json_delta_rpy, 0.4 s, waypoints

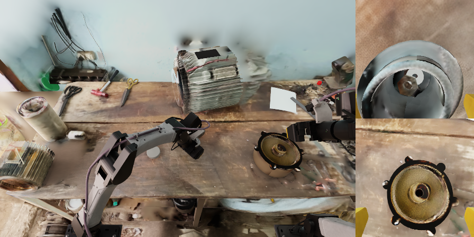R 285 -376 272, 58 13 -80, 14 -99 -5, 94. L 366 19 37, 25 -25 -93, -71 -70 0, 93. Camera -114 58 820, 64 2 -76, 0 -100 -2

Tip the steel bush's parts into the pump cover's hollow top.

{"right": {"position": {"x": 9.1, "y": 121.9, "z": -51.0}, "rotation": {"roll": 5.4, "pitch": -12.9, "yaw": 9.7}}, "left": {"position": {"x": -21.8, "y": 97.9, "z": 54.6}, "rotation": {"roll": -2.0, "pitch": -1.9, "yaw": 7.2}, "grip": 1.00}}
